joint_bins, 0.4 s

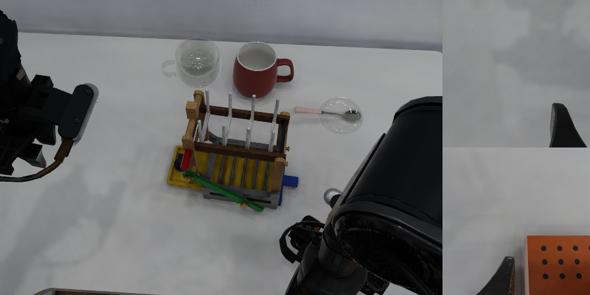R joints 56 133 -34 86 -41 6, 239 -194 63, 54 -35 -77, -54 -84 1, 82. L joints -10 104 -59 6 48 79, 310 254 188, 0 5 -100, -100 9 0, 29. Camera 8 -16 694, 54 3 -84, 5 -100 0

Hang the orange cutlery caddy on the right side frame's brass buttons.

115 146 122 101 124 147 209 128 128 128 128 128 128 76
